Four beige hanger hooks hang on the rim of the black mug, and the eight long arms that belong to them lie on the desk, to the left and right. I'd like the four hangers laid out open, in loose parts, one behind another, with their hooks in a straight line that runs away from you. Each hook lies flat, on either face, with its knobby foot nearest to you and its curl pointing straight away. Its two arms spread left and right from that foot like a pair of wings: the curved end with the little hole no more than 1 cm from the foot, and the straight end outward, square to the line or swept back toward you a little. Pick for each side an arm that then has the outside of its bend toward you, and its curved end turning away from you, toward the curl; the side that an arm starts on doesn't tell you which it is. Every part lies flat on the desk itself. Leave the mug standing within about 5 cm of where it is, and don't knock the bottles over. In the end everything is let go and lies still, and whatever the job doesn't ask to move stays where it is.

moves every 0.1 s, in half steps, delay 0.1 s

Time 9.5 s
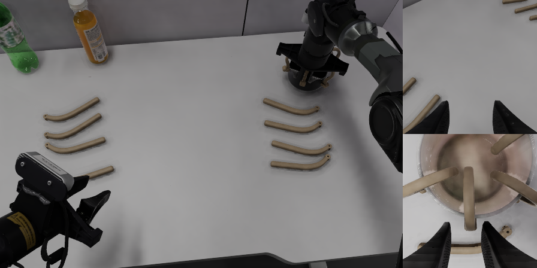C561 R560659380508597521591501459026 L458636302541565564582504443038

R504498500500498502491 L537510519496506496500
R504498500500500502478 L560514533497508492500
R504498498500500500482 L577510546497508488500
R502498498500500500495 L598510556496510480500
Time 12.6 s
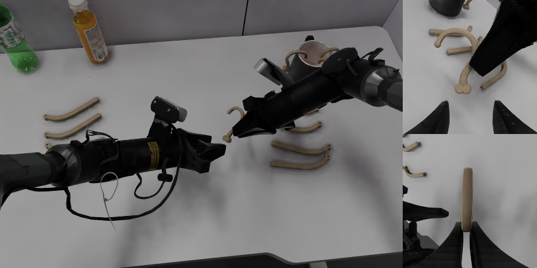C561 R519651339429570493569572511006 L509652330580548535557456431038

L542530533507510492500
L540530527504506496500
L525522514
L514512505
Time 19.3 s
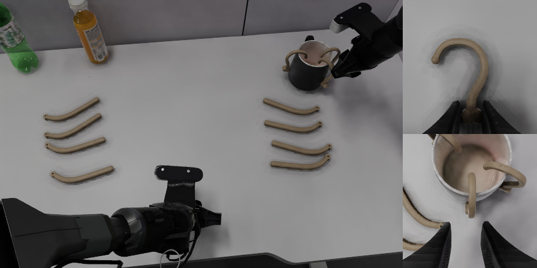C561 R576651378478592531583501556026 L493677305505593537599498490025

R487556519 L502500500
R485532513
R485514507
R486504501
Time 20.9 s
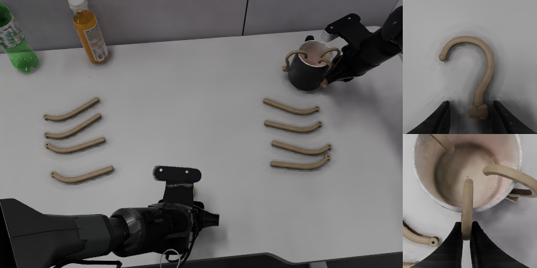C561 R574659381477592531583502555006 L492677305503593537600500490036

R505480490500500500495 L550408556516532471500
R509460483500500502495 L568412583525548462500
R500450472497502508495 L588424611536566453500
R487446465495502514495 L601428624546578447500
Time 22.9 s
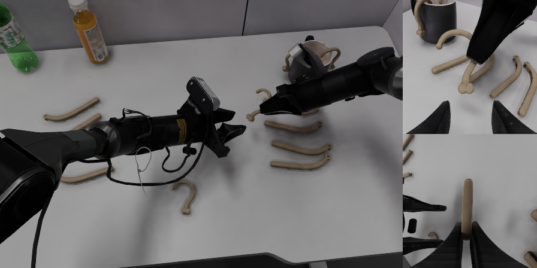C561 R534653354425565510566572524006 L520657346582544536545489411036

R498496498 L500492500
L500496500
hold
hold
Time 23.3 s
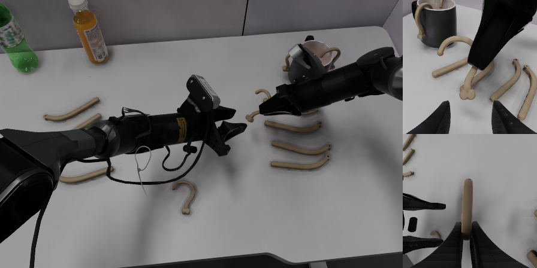C561 R533653354424565509565572523006 L520656346582544537545490411036

hold
L519512511498502496500
L538522523499506492500
L546530526496506494500
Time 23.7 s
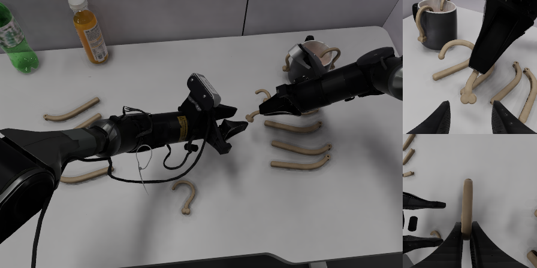C561 R533653354424565509565572523006 L522655348583542537545489411036

L545538517496504498500
L532532504
L520524496
L508520495
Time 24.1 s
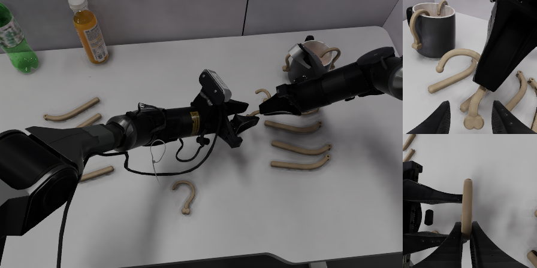C561 R533653354424565509565572523006 L527658351585539535543487410036

L502518496
L502518496
L502518496
L502516496
L500512498
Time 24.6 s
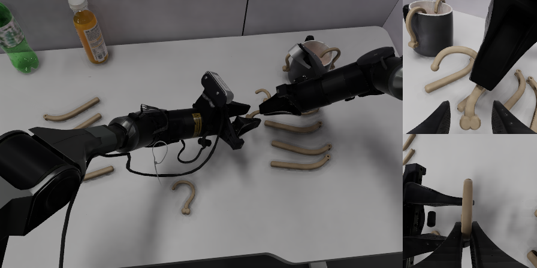C561 R533653354424565509565572523006 L528659351585540534542487410036

L500506500
hold
hold
hold
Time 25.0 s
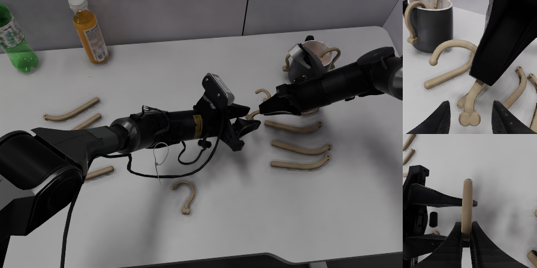C561 R533653354424565509565572523006 L528660351585541534543487410036

hold
L500500500500500500463
L500500500500500500463
L500500500500500500477
L500500500500502500483
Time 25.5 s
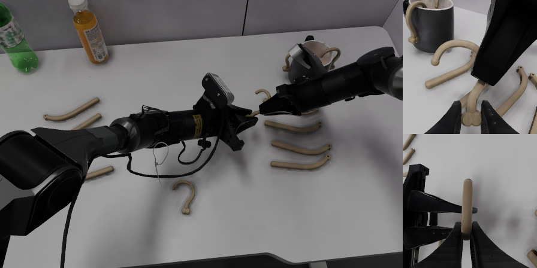C561 R533653354424565509565572523006 L528660351584541535543487411017

L500500500500502500483
L500500500500502500483
R500500500500500500521
R500500500500500500521
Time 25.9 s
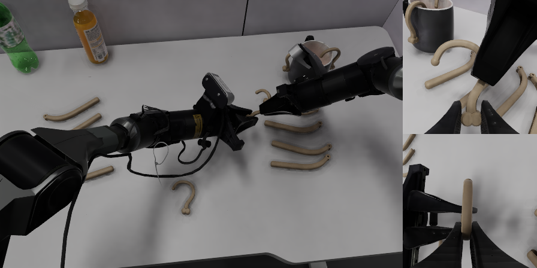C561 R533653354424565509565572523009 L528660351585541534543487411017

R500500502500500500515
hold
hold
hold
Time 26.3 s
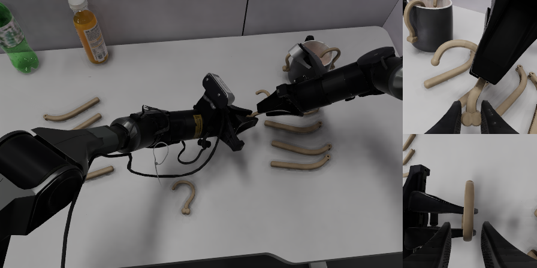C561 R533653354424565509565572523026 L528660351585541534542487410017

hold
R514488495
R531472492
R544466507515484491500 L485504491489486507490
R554468526530472480500 L467510479481472517490
R556476554551452464500 L429520461465446533490
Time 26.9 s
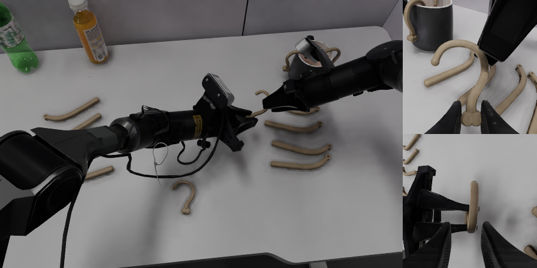C561 R537648355425565509565570529026 L527661350583543535545486412017

R557484570564438451500 L398526444454428547490
R554496584571428441500 L371532432446412554490
R551506590571422435500 L353538425442404556490
R547512594567420431500 L361542427446410550490
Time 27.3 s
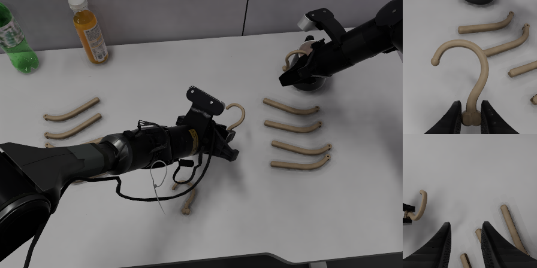C561 R544642368440578514562535570026 L512663342553570548577483439017

R547512598564420427500 L373546430449420544490
R543516592553430432500 L400550440459436535490
R538520583545438437500 L419554452468450530490
R526532560528458454500 L452552468481468519490
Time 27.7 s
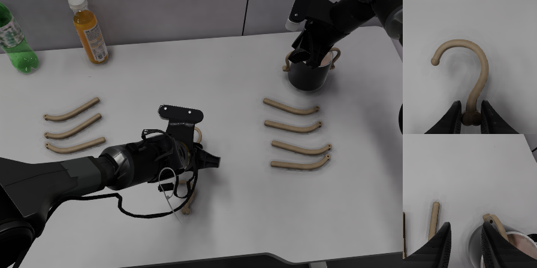C561 R549642382460589523534491594026 L496669333518588544597493476017

R515542543514472469500 L475558480487484511490
R510536523505486482500 L489542485494492506490
R509524513503494490500 L493524489
R508512507 L497508492
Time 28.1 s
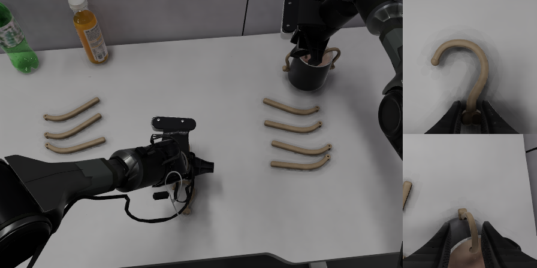C561 R550647389473593526512476596026 L490677330506592538600497491017

R506508506 L497506492
R506508506 L495508490
R506508506 L495508490
R506508506 L495506492
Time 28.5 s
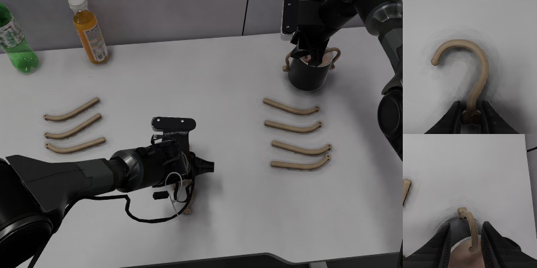C561 R551647389474593527511475596026 L490677330506592538600497491017

R504508502 L496504494
R502506500 L496504496
L496504498
L496502498
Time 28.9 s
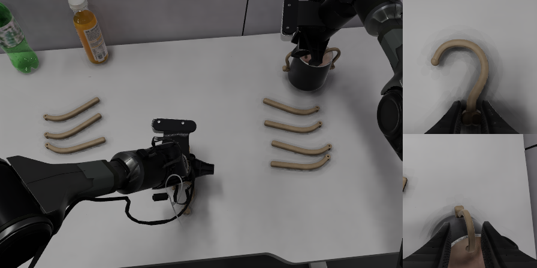C561 R551647390475593528510474596026 L490677330506592538600498490017

R500504498 L496502498
L496502498
L496502498
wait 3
R496518506502494500500 L498502500498500500516
R491536511504486498500 L498502500498500500516
R489548515506486498500 L498502500500500500513
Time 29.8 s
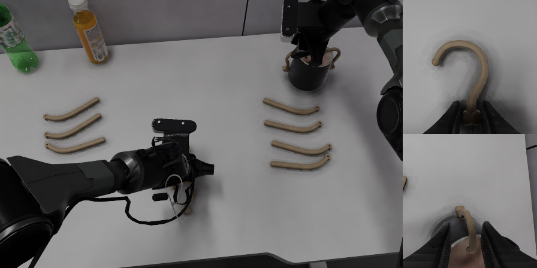C561 R551649390475593528508474596026 L490677329506592538599498490024

R485550515506488500500
R483542515504492502500
R481534513
R485518509
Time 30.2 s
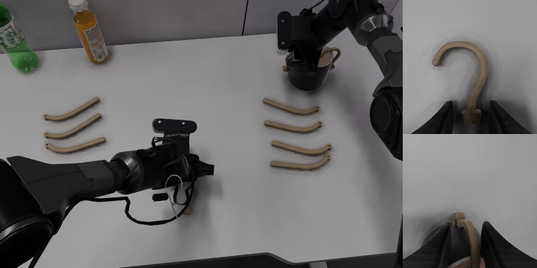C561 R550658392475593528501472596026 L490677329506592538599498489031

R487504507
R492496503
R494492504
R494492504
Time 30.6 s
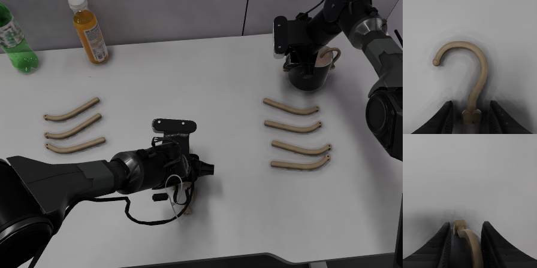C561 R549660392474593527501472596026 L490677329506592538599498490031

R494492504
R496492504
R496494504
R498496502
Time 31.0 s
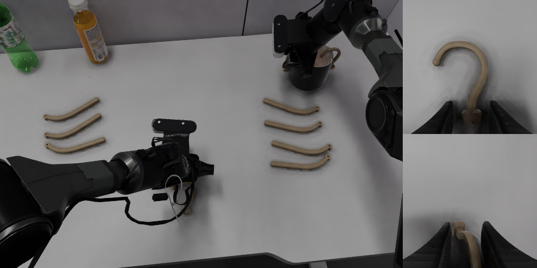C561 R549660392473592528501472596026 L490677329506592538599498490031

hold
hold
hold
R500500500500500500474 L502482500500500500506
R500500500500500500474 L504464500500500500506
